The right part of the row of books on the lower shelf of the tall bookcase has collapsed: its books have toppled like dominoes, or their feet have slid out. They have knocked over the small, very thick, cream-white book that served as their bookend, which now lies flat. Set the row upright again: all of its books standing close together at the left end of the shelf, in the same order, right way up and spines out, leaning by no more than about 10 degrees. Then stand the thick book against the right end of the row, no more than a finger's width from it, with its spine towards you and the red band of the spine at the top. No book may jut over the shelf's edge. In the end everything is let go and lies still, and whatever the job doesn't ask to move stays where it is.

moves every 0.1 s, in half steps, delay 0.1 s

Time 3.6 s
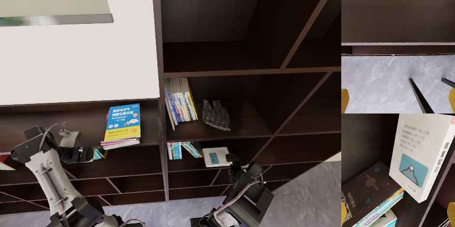C546 R592710346489560580522580443094 L398647329500591542600496509094

R496502500
R496502500
hold
hold
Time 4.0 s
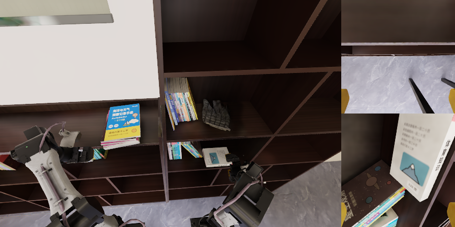C546 R591710346488559580521580444094 L398647329500591542600496509094

hold
hold
R495504513504496502500
R485506527506494505500
R469510547509488511500
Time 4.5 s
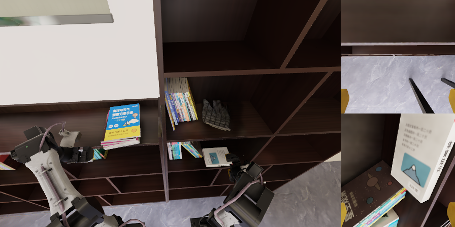C546 R592711347488558581521581445094 L398647329500591542600496509094

R457510566513484513500
R450510571512480517500
R451506577512480519500
R458498586514480518500
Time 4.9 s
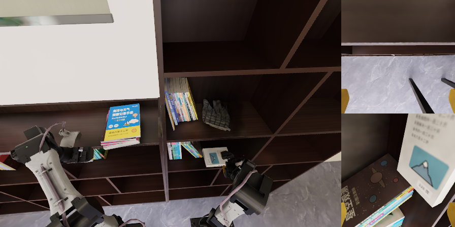C546 R585715355478552582519585451094 L398647329500591542600496509094

R458494592516480518500
R469492565511486513500
R465494565508486515500
R464494573510484515500
